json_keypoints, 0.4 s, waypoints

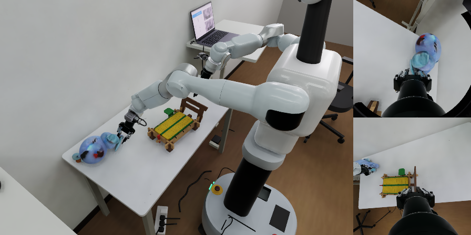R 480 -132 198, 29 19 -94, -15 -96 -24, 20. L 715 296 47, 34 37 -86, 89 18 43, 26. Camera -2 800 962, 41 -62 -67, -84 -55 0
{"right": {"points": [444.2, -155.1, 310.2, 482.6, -113.1, 202.7, 476.5, -151.1, 193.0]}, "left": {"points": [673.6, 251.1, 151.1, 735.1, 299.9, 57.4, 694.1, 291.4, 37.5]}}

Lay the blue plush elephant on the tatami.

{"right": {"points": [443.7, -157.1, 317.2, 482.4, -114.9, 209.8, 476.2, -153.4, 200.0]}, "left": {"points": [675.3, 251.2, 148.1, 735.3, 299.4, 53.5, 697.4, 291.8, 35.3]}}
